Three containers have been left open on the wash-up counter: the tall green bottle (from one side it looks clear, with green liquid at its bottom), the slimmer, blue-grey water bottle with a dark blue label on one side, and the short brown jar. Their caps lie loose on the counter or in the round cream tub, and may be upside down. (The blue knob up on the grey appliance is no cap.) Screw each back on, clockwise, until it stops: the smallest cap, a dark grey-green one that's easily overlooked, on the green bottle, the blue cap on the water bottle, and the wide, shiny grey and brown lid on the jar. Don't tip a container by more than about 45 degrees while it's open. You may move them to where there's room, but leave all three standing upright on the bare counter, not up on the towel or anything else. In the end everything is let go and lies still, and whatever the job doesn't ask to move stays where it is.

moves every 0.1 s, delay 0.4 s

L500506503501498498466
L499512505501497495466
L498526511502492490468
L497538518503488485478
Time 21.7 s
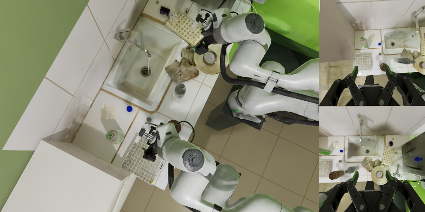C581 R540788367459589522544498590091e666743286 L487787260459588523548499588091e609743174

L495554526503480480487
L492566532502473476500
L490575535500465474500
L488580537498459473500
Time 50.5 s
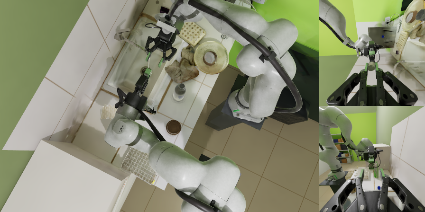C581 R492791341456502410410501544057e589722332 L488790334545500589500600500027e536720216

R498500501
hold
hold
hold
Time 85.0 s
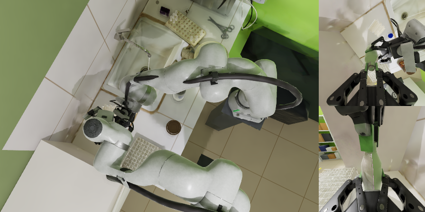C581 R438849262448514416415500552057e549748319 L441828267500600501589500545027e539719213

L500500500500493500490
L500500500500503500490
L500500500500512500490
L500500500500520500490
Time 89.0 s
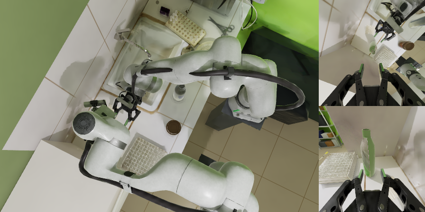C581 R449853286455548425414500551063e559737319 L439790266496600500599504515057e548717211

R505524532540499479500 L503502503501501497500
R502522530538499481500 L503502503501501497500
R500523528537500483500 L503502503501501497500
R496527524531500486500 L502502503501501497500
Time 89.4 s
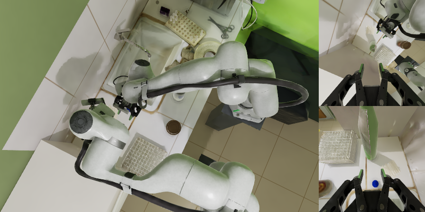C581 R455860295475583449411501546063e562734312 L440785266496600500599504515057e548717211

R496532520527501488500 L501501503
R494535516520501491500
R493535514515501493500
R492530511510501495500
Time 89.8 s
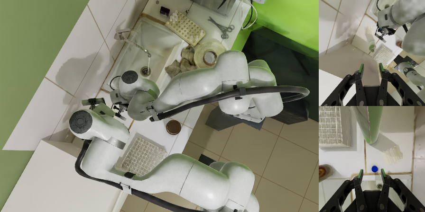C581 R458865302492598481410501545063e561736304 L441785267498600500599502515057e548717211

R491524509508501497500
R490515506506500498500
R489508504505500499500
R489504503505500500500
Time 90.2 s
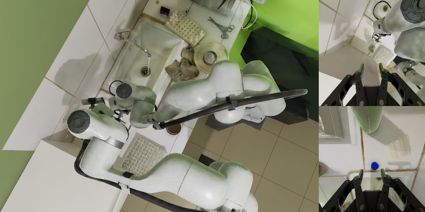C581 R460874305499600495411501545063e557741298 L440785267499600501599501514057e547717211

R490502503504500500500
R491502503504500500500
R492502503504500499500
R493503502504501499500
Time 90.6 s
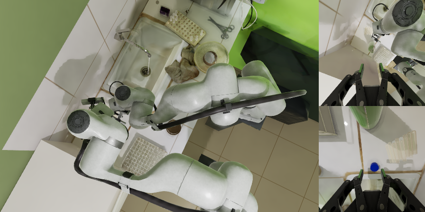C581 R459878306500600496411502545063e555744297 L440785267499600501599501514057e547717211

R495503501503501499500
R498502500
hold
R502499501
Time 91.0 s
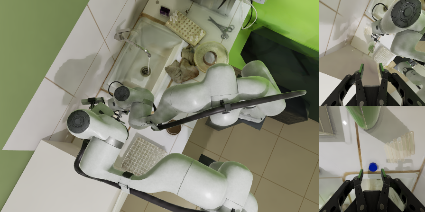C581 R458878306500600499411500545063e554745296 L440785267499600501599501514057e547717211

R502498501
R502498500
R502498499
R502499499
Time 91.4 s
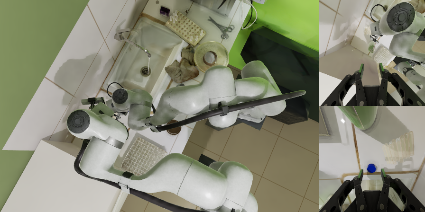C581 R457879306500600501411500545063e553746295 L440785267499600501599501514057e547717211

R502499499
R502499499
R502499499
R502499499
R502499499
R502499499
R502499499
R502499499
R502499499
R502499499
R502499499
R502500499
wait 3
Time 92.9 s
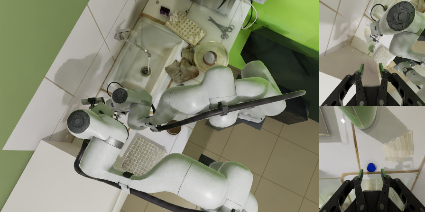C581 R457878307501600501411500546063e553746295 L440785267499600501599501514057e547717211

hold
hold
R499502500
R499503500
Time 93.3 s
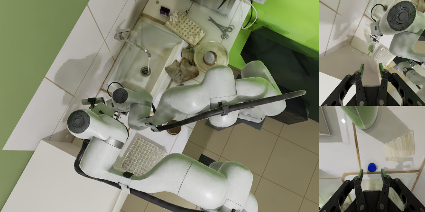C581 R458878306501600500411501546063e554745295 L441785267499600500599501514057e547717211

R500508500
R500512501
R499516501
R497519502
R495518502
R493517502
R492514502
R491511502
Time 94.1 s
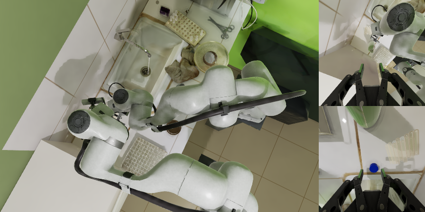C581 R459880306502600500411502545063e553746295 L441785267499600500599501514057e547717211

R491509502
R491508502
R491508502499500502460
R491508502499500502460
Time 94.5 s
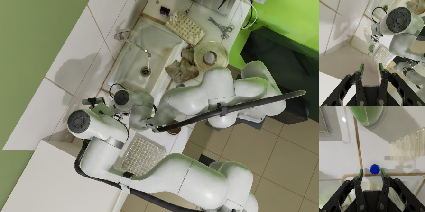C581 R460882306503600501411502545063e553747295 L441785267499600500599501514057e547717211

R492507502499500502460
R493505501499500502460
R494503500499500501460
R495500499500500500468
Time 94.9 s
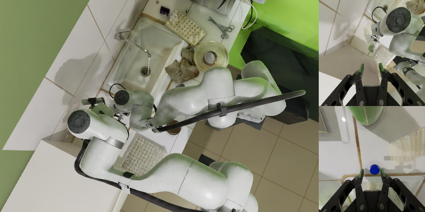C581 R459883306502600501411501545051e552747295 L441785267499600500599501514057e547717211

R495500499500500500468
R495500499500500500468
R495500499
R497500499
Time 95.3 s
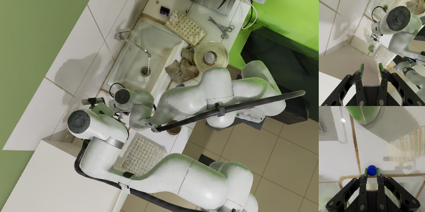C581 R459884307501600500411501545032e552748295 L441785267499600500599501514057e547717211

hold
hold
R500494499 L499500500500500500534
R500488499 L499500500500500500534
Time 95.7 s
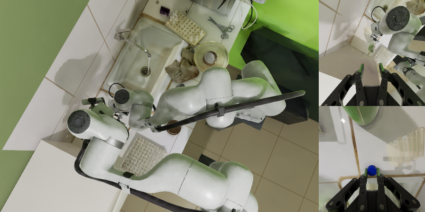C581 R458884307500600500411500545032e551748295 L441785267499600500599501514057e547717211

R504476501499499500490 L499500500500500500532
R509465502498498499490 L499500500500500500523
R519451506496495499490 L499500500500500500514
R528441509494492500490 L499500500500500500505
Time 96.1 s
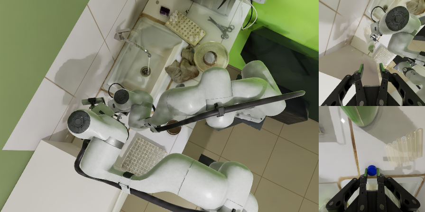C581 R457884306500600500411500545032e552748295 L441785267499600500599501514068e547717211

R543438514491487500490e549446535 L500501500
R557439516489484500490e557442541 L501501501
R571440518489481500490 L507507507498495497500
R579439518490480500490 L514513512497491493500
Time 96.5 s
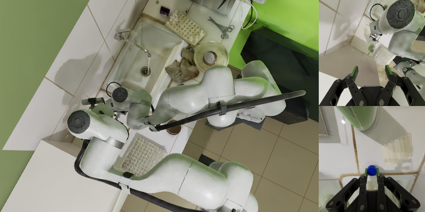C581 R455875307498600498409499542032e555744298 L441785267499600500599501514091e547717211

R586437515493480500490 L527524524493483487500
R590435512496480500490 L537533533491477482500
R593435510501482499490 L546542545487470476500
R595436510504483499490 L550546552486465473500
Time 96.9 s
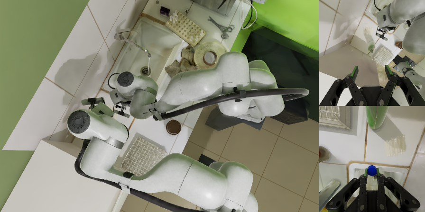C581 R466859313498599487404501527032e568732307 L442786268501600500598499517091e546717212

R595440511507485499490 L552548556484463471500
R594443512508487499490 L552549557483462470500
R591450513508489500490 L551548557481462470500
R587455514509489501490 L551547556480463470500
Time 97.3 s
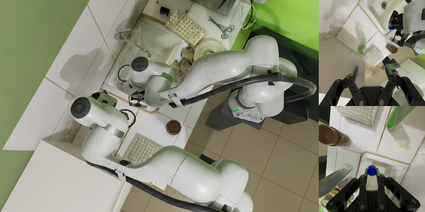C581 R484841317500599485400502509032e589721315 L456798277521597492588484544091e539719215

R579467514508490502490 L551545556480464470500
R572477513507491503490 L550543555480465471500
R560491511506493502490 L549540553480467472500
R550501509505494502490 L547538551480469473500
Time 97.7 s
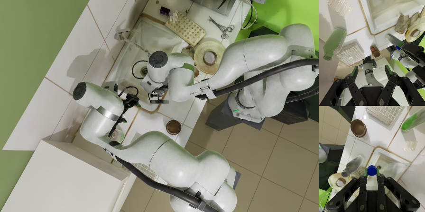C581 R505823322503600493400503495032e616717323 L474814292552585490558473577091e526725223

R537510507504496501490 L543535547481472475500
R527515505504497500490 L540534545483474478500
R520515504503497500490 L539532538486478482500
R515512503503497500490 L539530532488482486500
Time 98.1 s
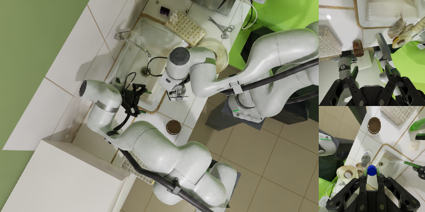C581 R520815325501600497401500488032e635720326 L491828307576565498520480596091e514734230

R511510503503498500490 L536524524491487490500
R510508504503498501490 L534519519494491494500
R510508504503498501490 L527512513497494497500
R510508504503498501490 L521507509498497499500
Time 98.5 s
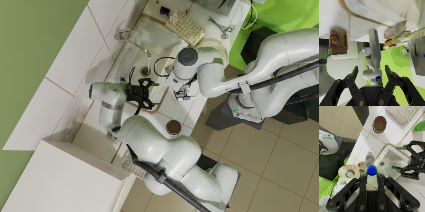C581 R524817325501600498401501487032e641722327 L504839319587548508494494600091e508740236

R508507502 L512502506
R505504501 L506499504
R503502500 L503497504
L502497504
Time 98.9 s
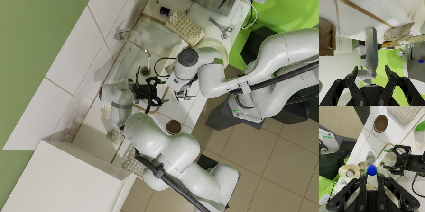C581 R525818326501600499401501486032e641722327 L513845323589544512487500599091e508742238

L502497504
L502497504
L502497503
L501497501
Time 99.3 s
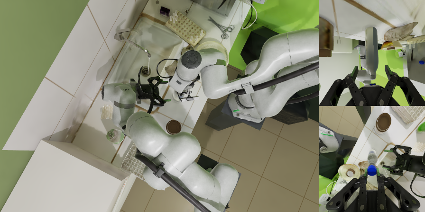C581 R527819326500600500401500484032e644723328 L514845323589544511487500599091e508742238

L501498500
L500498499
hold
hold
